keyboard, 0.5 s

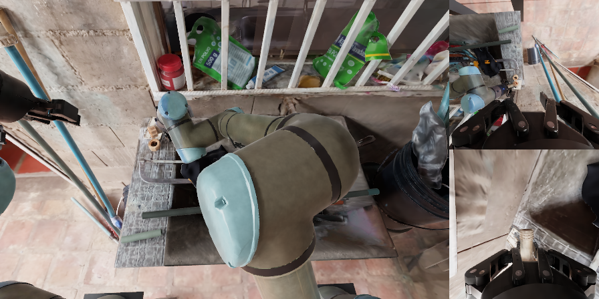R -230 706 536, -33 85 41, 39 51 -76, 32. L -348 382 311, 1 91 41, -100 0 3, 61. Camera 757, 1 85 53, 100 -1 0

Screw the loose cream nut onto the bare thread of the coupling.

R> d81 r77 s55 i24 q15 l8 x32 L> d32 f96 w66 k10 e7 j2 x1
